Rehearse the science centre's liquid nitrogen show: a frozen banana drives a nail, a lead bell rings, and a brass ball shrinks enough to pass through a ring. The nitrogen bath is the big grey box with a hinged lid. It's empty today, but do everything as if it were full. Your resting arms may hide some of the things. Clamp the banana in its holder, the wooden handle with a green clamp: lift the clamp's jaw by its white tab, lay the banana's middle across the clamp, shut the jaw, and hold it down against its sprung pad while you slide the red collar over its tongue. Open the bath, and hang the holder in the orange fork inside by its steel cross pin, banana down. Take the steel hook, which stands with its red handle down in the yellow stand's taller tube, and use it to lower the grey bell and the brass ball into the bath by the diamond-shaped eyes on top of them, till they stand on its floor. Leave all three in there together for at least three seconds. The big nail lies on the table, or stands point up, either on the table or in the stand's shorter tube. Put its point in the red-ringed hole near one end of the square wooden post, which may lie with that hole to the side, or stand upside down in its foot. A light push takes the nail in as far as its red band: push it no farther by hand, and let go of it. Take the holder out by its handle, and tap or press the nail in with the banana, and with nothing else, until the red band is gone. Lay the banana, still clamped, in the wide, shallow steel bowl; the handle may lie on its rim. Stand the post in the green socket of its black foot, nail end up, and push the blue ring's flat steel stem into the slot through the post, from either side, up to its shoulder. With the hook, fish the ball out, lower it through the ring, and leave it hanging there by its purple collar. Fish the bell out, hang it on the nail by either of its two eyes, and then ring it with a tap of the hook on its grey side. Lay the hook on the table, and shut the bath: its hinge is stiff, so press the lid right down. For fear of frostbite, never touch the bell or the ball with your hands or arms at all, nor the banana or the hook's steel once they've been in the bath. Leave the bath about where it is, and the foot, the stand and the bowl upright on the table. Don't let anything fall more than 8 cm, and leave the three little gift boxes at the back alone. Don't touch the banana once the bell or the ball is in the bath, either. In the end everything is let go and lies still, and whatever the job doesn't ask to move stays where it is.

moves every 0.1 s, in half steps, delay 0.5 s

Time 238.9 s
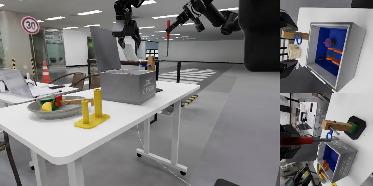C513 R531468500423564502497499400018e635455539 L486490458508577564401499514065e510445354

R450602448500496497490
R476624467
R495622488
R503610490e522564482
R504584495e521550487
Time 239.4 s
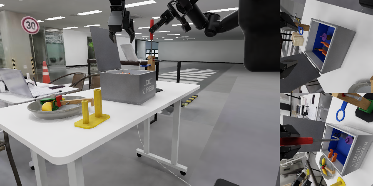C513 R510475481423563501498499400018e612460531 L481486446502574567400500503065e515444341

R505566494
R501534498
R503514500
hold
hold
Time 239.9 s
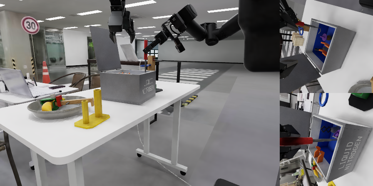C513 R506501477423564500499500400018e611473525 L481486447502574567400500503065e515444341

R488500508
R474498515
R468492517
R466488516
R473480514
R480472509
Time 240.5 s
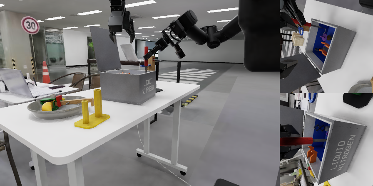C513 R506505478424565500499499400018e612475524 L481486447502574567400500503065e515444341

R489460504
R496454502
R502436504
R506420505
R509396508
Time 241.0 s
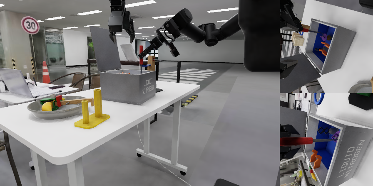C513 R499502481424565500499499400018e608472524 L481486447502574567400500503065e515444341

R515384510502498504490
R518376515
R520378519
R517378532500498503490
R517380545
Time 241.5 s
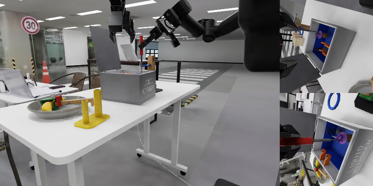C513 R501484482424566499500498400018e606462526 L481486447502574567400500503065e515444341

R513420566502498504490
R509462577502496504490
R508494582
R505496579500498500490
R503506562
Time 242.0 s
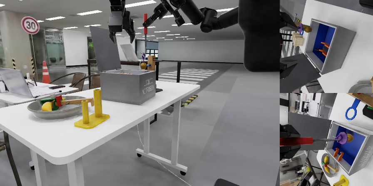C513 R507458487424565497502498400018e606450529 L481486447502574567400500503065e515444341

R505512548
R504510527
R503504515
R501498506e511488506
Re511488506
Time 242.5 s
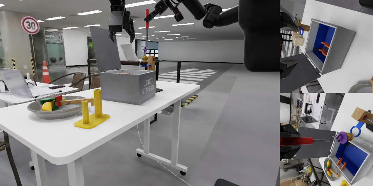C513 R508455507423564495505499400018e612445534 L481486447502574567400500503065e515444341

hold
hold
hold
hold
hold
